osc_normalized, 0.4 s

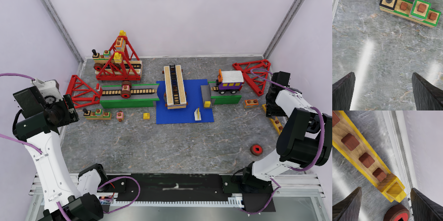R 283 -495 83, 16 -59 -79, -29 -79 53, 48. L 217 407 230, 67 21 -71, 30 -95 -1, 54. Camera -110 4 850, 49 3 -87, 1 -100 -3

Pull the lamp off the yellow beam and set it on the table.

[-0.003, -0.029, -0.040, 0.302, 0.252, 0.242, -0.09, 0.000, 0.000, 0.000, 0.000, 0.000, 0.000, -0.28]
